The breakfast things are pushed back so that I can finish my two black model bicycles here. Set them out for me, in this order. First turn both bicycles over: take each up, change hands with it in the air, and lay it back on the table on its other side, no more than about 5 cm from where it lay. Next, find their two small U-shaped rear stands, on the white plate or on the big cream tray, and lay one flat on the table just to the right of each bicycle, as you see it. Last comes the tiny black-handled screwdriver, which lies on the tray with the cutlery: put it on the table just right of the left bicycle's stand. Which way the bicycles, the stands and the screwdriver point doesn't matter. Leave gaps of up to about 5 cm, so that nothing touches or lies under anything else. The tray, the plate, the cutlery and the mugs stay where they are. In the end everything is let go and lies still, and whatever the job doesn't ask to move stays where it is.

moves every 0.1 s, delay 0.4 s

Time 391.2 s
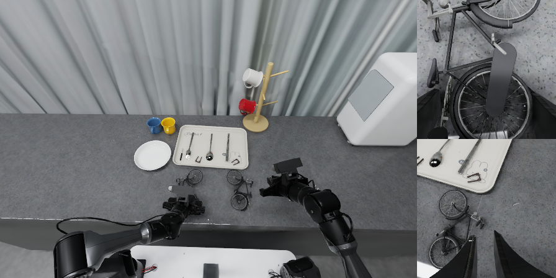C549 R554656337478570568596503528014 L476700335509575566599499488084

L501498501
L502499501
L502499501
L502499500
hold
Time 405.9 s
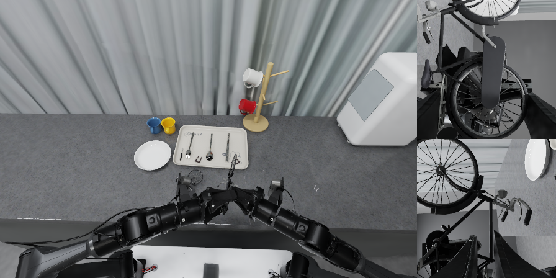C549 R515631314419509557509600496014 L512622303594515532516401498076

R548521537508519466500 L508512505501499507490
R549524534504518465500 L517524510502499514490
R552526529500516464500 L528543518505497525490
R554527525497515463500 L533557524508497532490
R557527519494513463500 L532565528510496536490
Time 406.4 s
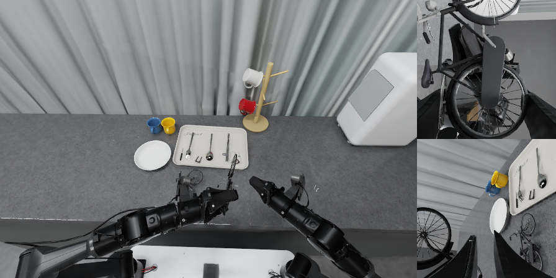C549 R534636327443523579542590504014 L512622303594515532517401498076

R560527514491512463500 L528567529511496538490
R562527507488509464500 L522566530512496538490
R562527501484508465500 L516563530513496538490
R559525493482505469500 L509560531514495537490
R556524488480503472500 L503557531515495538490
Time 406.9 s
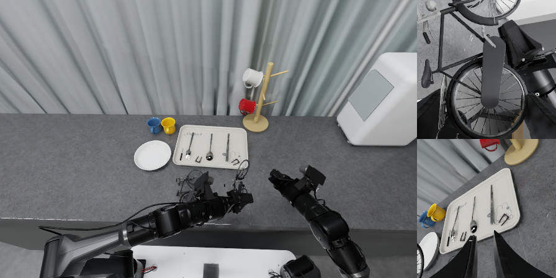C549 R556644337478542588580559492014 L524642310582544536550414491076

R545521485481501478500 L497552532517494538490
R534519485483499484500 L492549533518494538490
R518514489488499493500 L488542531518493536490
R507511493492500499500 L484536530518493534490
R499509496495500503500 L481527525516493526490
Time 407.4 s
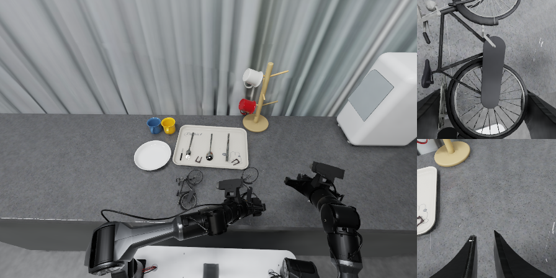C549 R581651336510560579597513477014 L535671320552571547585450481076

R497508497496501505500 L479519521515493520490
R497508497496501505500 L478508516512494513490
R497508497496501505500 L477501512510494508490
R497507498496501504500 L477499509507493505490
R498504498498501503500 L476500508506493505490
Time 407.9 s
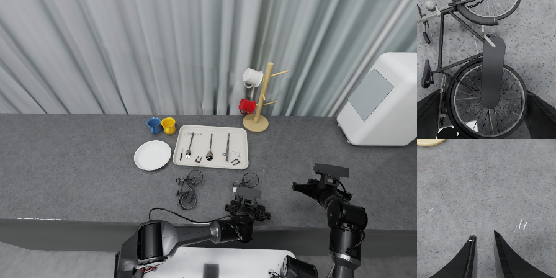C549 R588653333518566573598497479014 L538695328523577559597490476076

R499502499 L477498506505493505490
L477497506505493505490
L477496505504493505490
L477496505504493505490
L477496505504493505490
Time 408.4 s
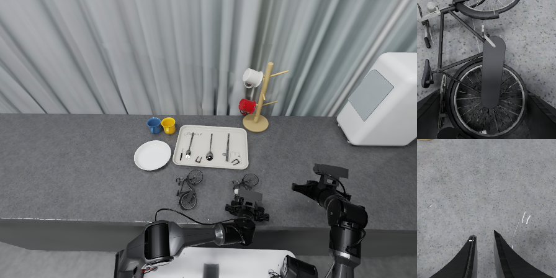C549 R588655332516569571598500478014 L538699330520574564597496474076

L477496505504493505490
L479495504503493505514
L481495504502493504508
L484495504502494504506
L488494504502496503500
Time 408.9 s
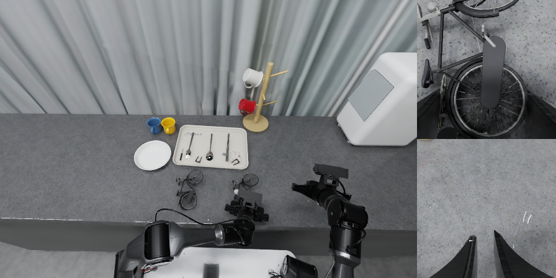C549 R588655332516569571598501478014 L538700330520573565596496474076

L493494503502498502500
L497494502
L500495502
L501495501
L502496501
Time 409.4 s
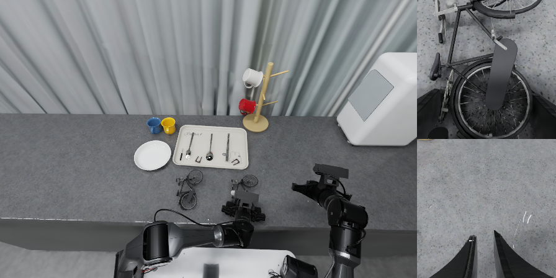C549 R588655332516569571597501478014 L534700330514573567598500479084

L502497501
L502498501
L502498501
L501498501
L501498501
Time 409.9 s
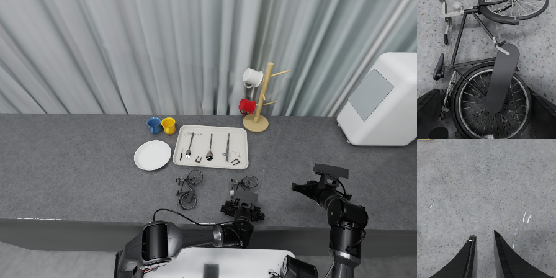C549 R588655332516569571597501478014 L533700331513573567598500480084

L501499501
L501499500
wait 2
R517500496500508500500 L500495495
R535500493500517500500 L500491489
R543500489500521500500 L498486486500500500515
R543501487499520500500 L498484485500500501515
R529500491499513499500 L498476489499500500508
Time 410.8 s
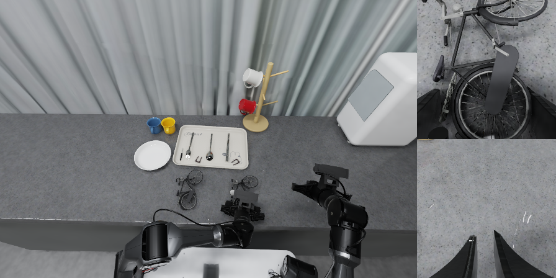C549 R588655332516569571597501477014 L533699331514573567598501480084

R514500496500506499500 L498469492
R504499500 L501461507494503502500
R502498500 L503457521489507505500
R502498501 L506468544485516507500
R501499501 L506483563483522508500
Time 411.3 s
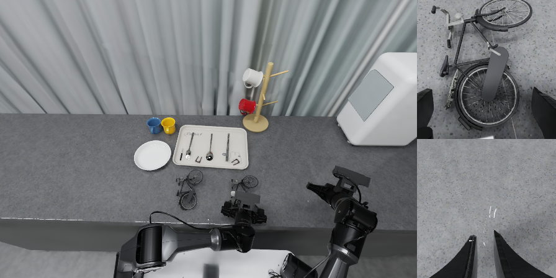C549 R602655327532569564589502454014 L533691327515571568598500479098

R501499501 L505501573486529507483
L504508575489534504483
L499508574495537500476
L496505572499539496484
L493504566504537492478
